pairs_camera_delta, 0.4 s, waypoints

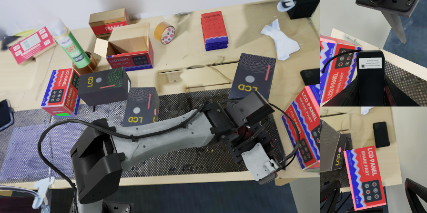R 441 -47 398, 21 3 98, 98 1 -21, 98. L 282 135 556, 73 52 45, -68 64 36, 32. Camera 705, -18 -48 -86

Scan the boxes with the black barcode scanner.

R: position x=+0 y=+0 z=+0 | L: position x=-3 y=+19 z=+35 rotation rx=+8.9 ry=+2.3 rz=+7.3 grip=-32
